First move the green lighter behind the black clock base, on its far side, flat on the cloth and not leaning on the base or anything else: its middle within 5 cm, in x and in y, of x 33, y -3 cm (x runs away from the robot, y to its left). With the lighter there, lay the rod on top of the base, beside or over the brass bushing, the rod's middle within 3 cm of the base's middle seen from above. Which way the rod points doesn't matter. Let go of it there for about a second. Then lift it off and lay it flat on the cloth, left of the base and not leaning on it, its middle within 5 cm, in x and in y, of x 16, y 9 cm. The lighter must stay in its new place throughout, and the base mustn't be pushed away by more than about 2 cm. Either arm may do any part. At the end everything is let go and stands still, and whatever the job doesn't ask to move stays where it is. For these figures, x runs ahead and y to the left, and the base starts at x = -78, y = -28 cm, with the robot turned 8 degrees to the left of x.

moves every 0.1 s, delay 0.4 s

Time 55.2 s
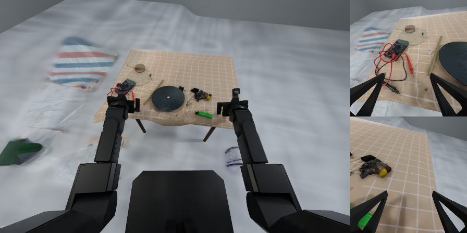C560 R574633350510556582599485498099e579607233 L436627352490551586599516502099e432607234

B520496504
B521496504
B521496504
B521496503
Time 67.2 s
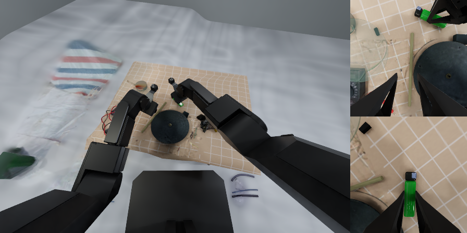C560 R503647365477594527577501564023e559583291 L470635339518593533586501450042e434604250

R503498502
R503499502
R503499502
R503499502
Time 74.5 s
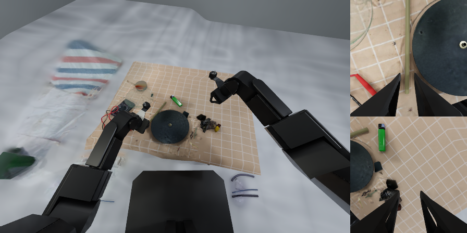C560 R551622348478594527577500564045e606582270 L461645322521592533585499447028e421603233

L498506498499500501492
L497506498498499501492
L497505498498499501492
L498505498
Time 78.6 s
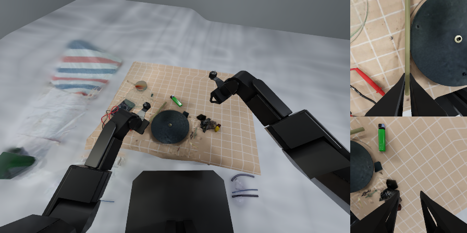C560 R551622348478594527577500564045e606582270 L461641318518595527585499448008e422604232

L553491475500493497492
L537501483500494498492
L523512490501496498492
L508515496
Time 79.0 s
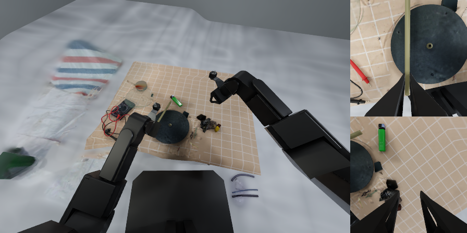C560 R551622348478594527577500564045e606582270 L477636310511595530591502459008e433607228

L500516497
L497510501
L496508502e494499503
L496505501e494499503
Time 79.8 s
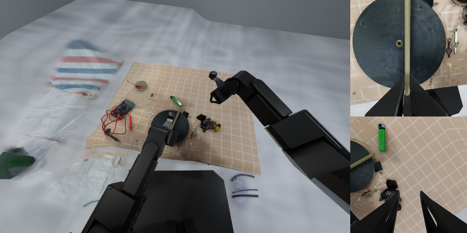C560 R551622348478594527577500564045e606582270 L492641303512595530593500464008e445610222

L496500503500499500528
L497499503500499500523
L498499502500499500505
L499499502
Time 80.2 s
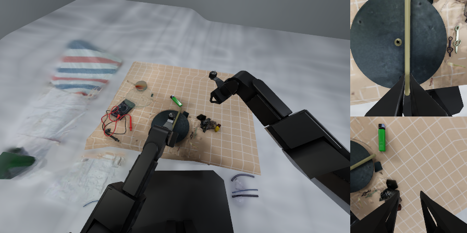C560 R551622348478594527577500564045e606582270 L492642303511595530593500465010e445610222

L499499502
L499499502
hold
hold
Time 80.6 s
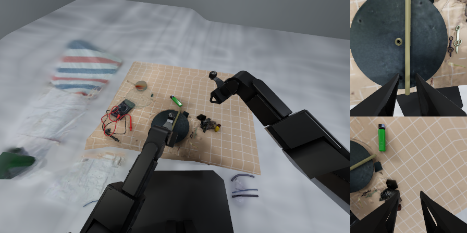C560 R551622348478594527577500564045e606582270 L492642303512595530594500465035e445610222

hold
hold
hold
hold
hold
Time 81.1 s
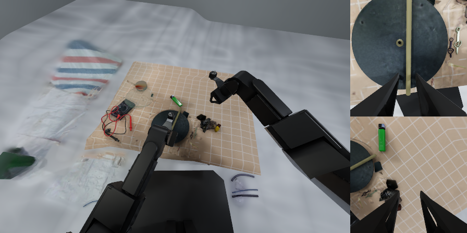C560 R551622348478594527577500564045e606582270 L491642303511595530594500465035e445610222

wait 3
L501500500500501500465
L501500500500501500465
L500500500500500500478
L500500500500500500492
L501500500500500500492
L500500500500500500492
L500494500
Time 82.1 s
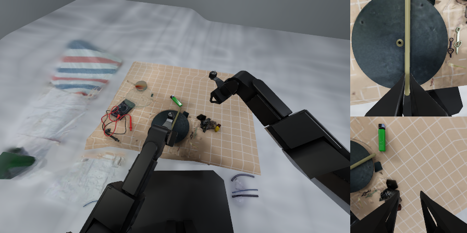C560 R551622348478594527577500564045e606582270 L491642303512595530594500465008e445610222

L500489500
L492479503501502500492
L484471508502503499492
L462476519505505499492
L447486525506507499492
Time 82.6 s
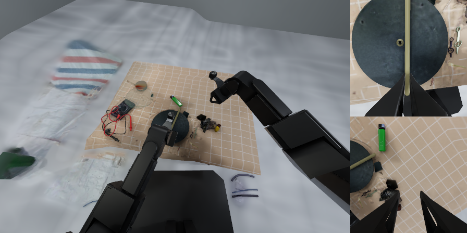C560 R551622348478594527577500564045e606582270 L491642303511595529594500465008e445610223

L432496525505507502492
L429499526504507502492
L438508523503506502492e441473514
L445516519501505502492e450473513
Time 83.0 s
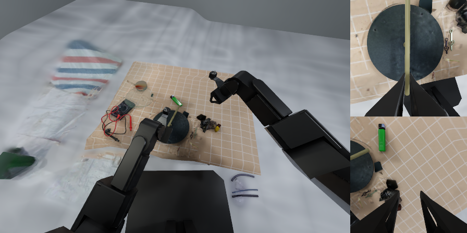C560 R551622348478594527577500564045e606582270 L484635306517594528591496458008e436608226

L466528508499504503492
L485536502
L501531496
L503523494
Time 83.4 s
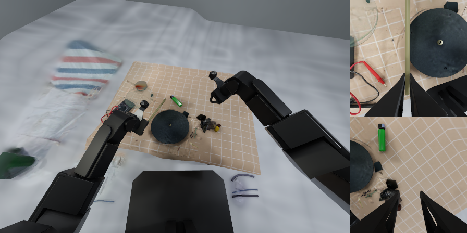C560 R551622348478594527577500564045e606582270 L460635316521592533586499449008e414600230

L504515496
L504513496
L505509496
L505506496
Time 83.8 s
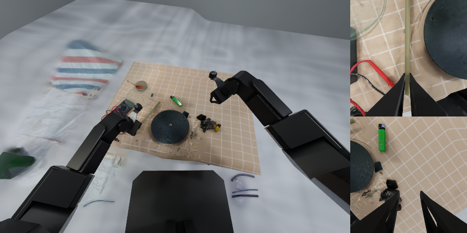C560 R551622348478594527577500564045e606582270 L452643318520593532585500447008e408597232

L505504496
L504504496
L504503496
L504503496
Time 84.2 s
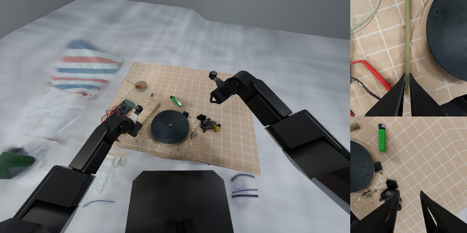C560 R551622348478594527577500564045e606582270 L452647318520593532585500448008e409597232

L504503497
L503502497
L501502498
L500502498
L500502498
L500502498
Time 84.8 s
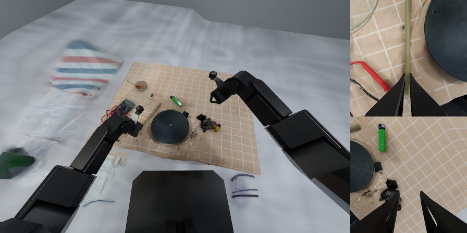C560 R551622348478594527577500564045e606582270 L453647318520593532585500447008e409597232

L500502498
L500501498500500500522
L500501498499500500522
L500501498499500500519
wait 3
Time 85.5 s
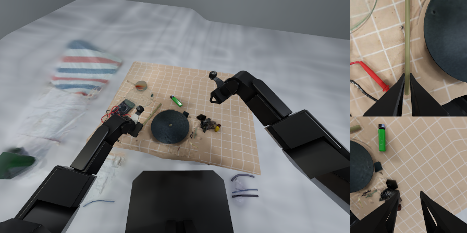C560 R551622348478594527577500564045e606582270 L453647317520593532585500447018e409597232

hold
L500493501
L500487501
L500468502
L499450504503500499500
L496441499506500499515
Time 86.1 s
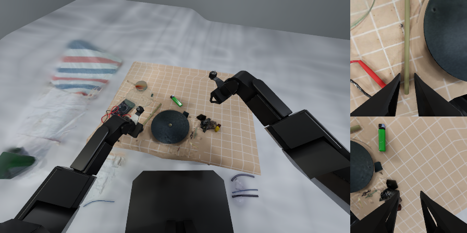C560 R551622348478594527577500564045e606582270 L453648317520593531585500447029e409597231

L486442492506500500515
L486457490505500500515e472481493
L489473491503500500507e474481496
L493485495
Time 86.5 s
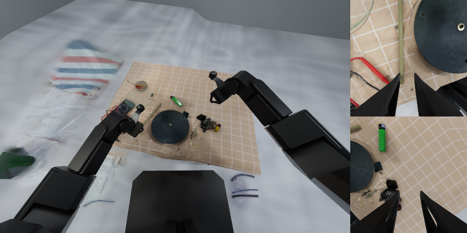C560 R551622348478594527577500564045e606582270 L455639314520594527584497446032e408597231

L499491499
L502494499
L501495499
L501495500
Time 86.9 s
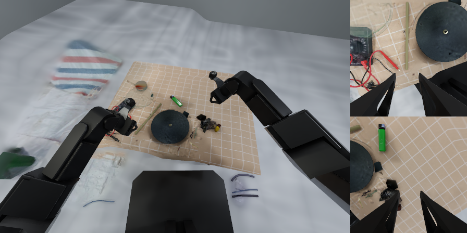C560 R551622348478594527577500564045e606582270 L450626312520593530585499447049e401592229

L501495500
L501496500
L501497500
hold
hold
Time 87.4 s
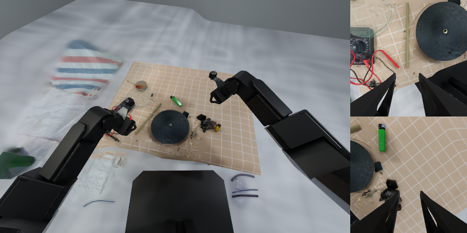C560 R551622348478594527577500564045e606582270 L449625311520593530585500447049e400591229

hold
hold
hold
hold
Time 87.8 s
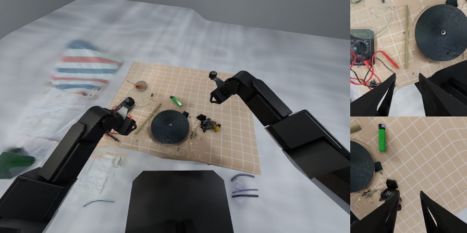C560 R551622348478594527577500564045e606582270 L450624311520593531585500447049e400591229

hold
hold
hold
hold
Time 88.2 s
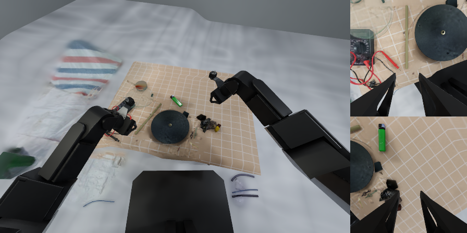C560 R551622348478594527577500564045e606582270 L450624311520593531585500447049e400591229

hold
hold
hold
hold
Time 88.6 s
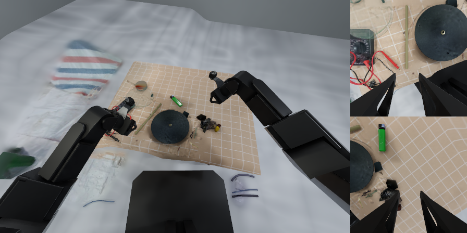C560 R551622348478594527577500564045e606582270 L450624311520593531585500447049e400591229

done
